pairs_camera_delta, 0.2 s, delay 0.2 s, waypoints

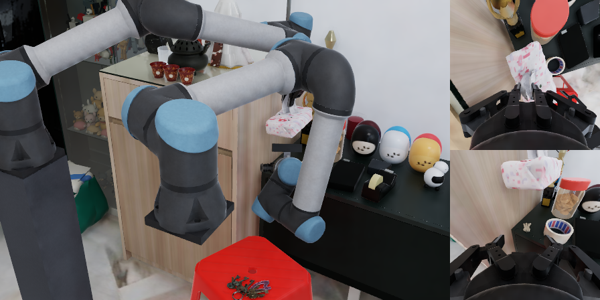R 191 58 1591, 2 0 100, 100 2 -2, 85. L 221 -175 1658, -8 83 54, 59 48 -65, 21. Camera 1048, 0 -88 -48

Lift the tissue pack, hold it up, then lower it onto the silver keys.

R: position x=+2 y=-4 z=-1 rotation rx=+0.3 ry=+0.3 rz=-0.2 grip=-1 | L: position x=+1 y=+0 z=+0 rotation rx=+0.4 ry=+0.4 rz=+0.6 grip=-21
